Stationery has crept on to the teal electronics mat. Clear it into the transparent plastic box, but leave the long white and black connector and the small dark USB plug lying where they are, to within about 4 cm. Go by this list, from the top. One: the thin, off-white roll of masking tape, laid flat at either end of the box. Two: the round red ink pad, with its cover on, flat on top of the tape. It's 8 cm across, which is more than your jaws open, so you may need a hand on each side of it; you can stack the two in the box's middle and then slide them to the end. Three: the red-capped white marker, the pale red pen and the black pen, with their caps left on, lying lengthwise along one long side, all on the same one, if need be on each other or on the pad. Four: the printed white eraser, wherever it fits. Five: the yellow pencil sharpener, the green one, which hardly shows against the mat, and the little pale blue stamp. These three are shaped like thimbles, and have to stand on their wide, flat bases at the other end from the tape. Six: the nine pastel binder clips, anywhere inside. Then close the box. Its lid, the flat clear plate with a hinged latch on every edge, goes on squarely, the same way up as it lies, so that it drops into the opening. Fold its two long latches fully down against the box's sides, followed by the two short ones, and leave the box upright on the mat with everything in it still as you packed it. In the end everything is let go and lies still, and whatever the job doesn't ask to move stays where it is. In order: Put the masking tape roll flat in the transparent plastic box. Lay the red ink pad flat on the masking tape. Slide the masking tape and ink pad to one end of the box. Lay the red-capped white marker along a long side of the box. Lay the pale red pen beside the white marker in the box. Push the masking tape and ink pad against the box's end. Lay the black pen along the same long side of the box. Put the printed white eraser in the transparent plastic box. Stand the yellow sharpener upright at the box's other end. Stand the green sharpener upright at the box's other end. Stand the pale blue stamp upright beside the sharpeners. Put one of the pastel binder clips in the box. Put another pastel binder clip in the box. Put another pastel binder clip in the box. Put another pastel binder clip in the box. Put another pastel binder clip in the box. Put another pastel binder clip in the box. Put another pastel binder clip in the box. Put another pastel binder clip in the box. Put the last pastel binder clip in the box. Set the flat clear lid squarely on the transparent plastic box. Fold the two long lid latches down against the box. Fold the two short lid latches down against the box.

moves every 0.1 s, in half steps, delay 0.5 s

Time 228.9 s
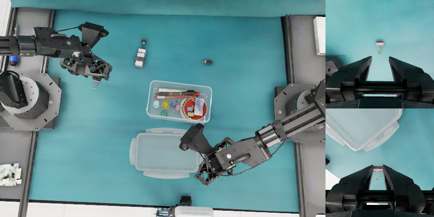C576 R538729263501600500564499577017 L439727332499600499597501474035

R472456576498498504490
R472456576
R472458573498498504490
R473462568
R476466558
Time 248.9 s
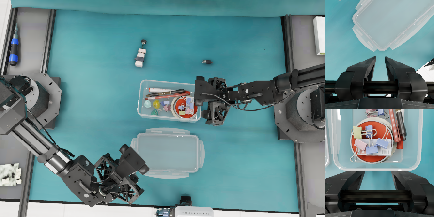C576 R528737309452588504508499600050 L474724254528591530571501430017

R482490503
R487492502
R500484500
R514480499
R521450494501494504500
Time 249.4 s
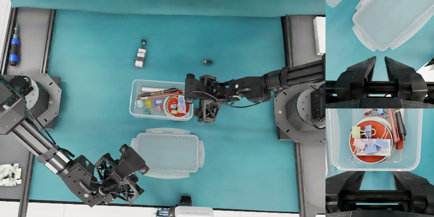C576 R523737310452588503507500600050 L474724254528591530571501430017

R524428489501490502500
R519430478500480500494
R513448468500468497494
R506464461498462497491
R498468457498462497494
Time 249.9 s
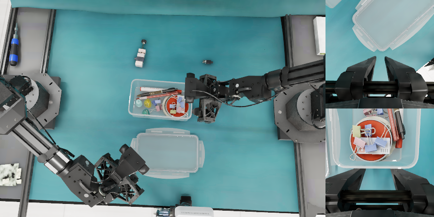C576 R524734310452588503506500600050 L474724254528591530571501430017

R495470456496462498492
R494472455499460498494
R494470452499460498491
R495472449499458498494
R496472451500458500492
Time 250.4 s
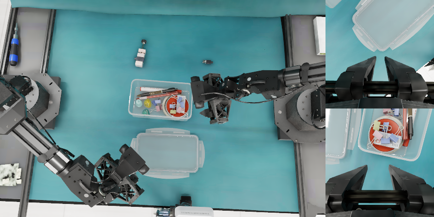C576 R528725304456589492482500598040 L474724254528591530571501430017

R496472451500458500494
R499480451500458497491
R498488454500460497494
R496492465500472500500
R498498474500482500500
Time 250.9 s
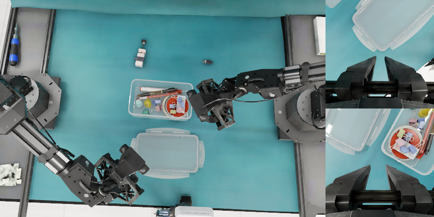C576 R529722296463591480453500588027 L474724254528591530571501430017

R498502481498488501500
R498504484498492501500
R499508486498494501500
R502512486500492500500
R505514486500492500500
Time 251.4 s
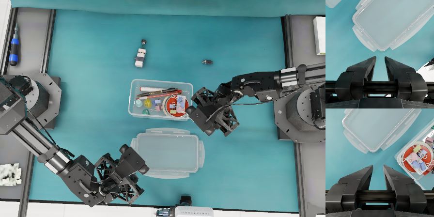C576 R530721289471592473433501574019 L474724254528591530571501430017

R506508488499494498500
R504504489
R503500490
R503500490
R503498490
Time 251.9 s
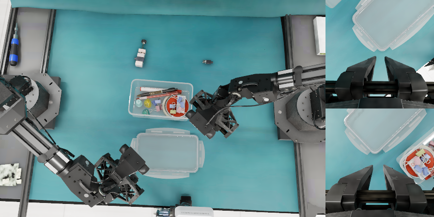C576 R530723288471592472430500571019 L474724254528591530571501430017

R503498490
R501498492
R501498494
hold
hold
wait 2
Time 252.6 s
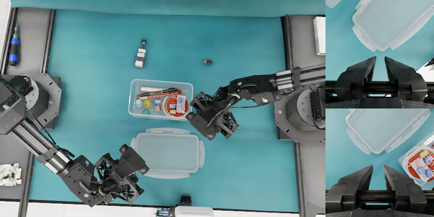C576 R530724287473592471429501570019 L474724254528591530571501430017

R496524495505502506500 L498522491
R494550492510504510500 L497542482
R498570491508502507500 L497564482
R502574496 L495570486
R502550503 L494552495
R502542503 L493540498
R504540502 L493540498
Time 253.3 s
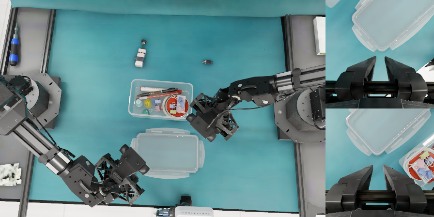C576 R529729285469591474429496570019 L475728254528591530572501431017

R504530502 L493530498
R505516504 L493516498
R504508502 L492508499
R504506502 L493506498
R505506504 L493506498
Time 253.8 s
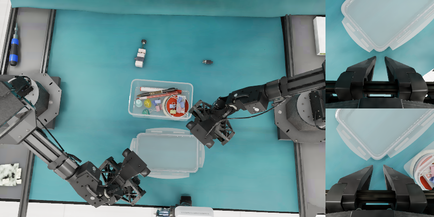C576 R529738285468591474429495570019 L475738253528591530572500431017

R507506502 L493506498
R499504496 L500504503
R491502492 L507502510
R485500486 L512502516
R478496484 L514502519
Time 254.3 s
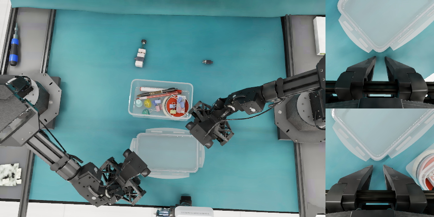C576 R529740285468591475429495571019 L475739253528591530572500430017

R480498487 L518500524
R483496490 L520500523
R488496494 L515500516
R488494494 L515498516
R485494494 L515498516
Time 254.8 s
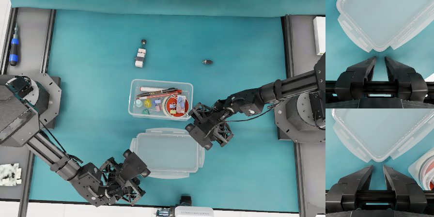C576 R528741283469592475429495571019 L475740253528591530571501430017

R487492492 L514498515
R486492495 L514496515
R485488494 L515496516
R485488494 L515496516
R485490494 L515496516
